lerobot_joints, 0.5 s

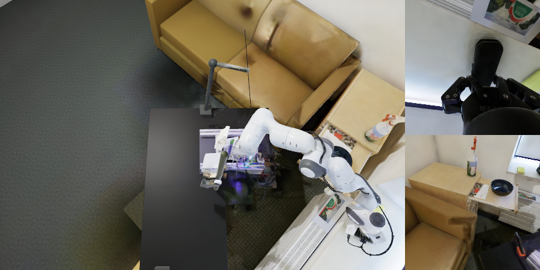R joints -32 61 -10 -71 20 150 -25, 637 -519 71, 27 -15 -95, 47 88 -1, 52. Camera -291 -560 1757, 0 37 -93, 100 -1 0
{"j1.pos": -32.1, "j2.pos": 61.4, "j3.pos": -10.4, "j4.pos": -71.4, "j5.pos": 20.5, "j6.pos": 149.8, "j7.pos": -25.1, "grip.pos": 59}

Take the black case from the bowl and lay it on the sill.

{"j1.pos": -33.2, "j2.pos": 63.5, "j3.pos": -9.6, "j4.pos": -67.7, "j5.pos": 20.3, "j6.pos": 148.2, "j7.pos": -25.1, "grip.pos": 15}
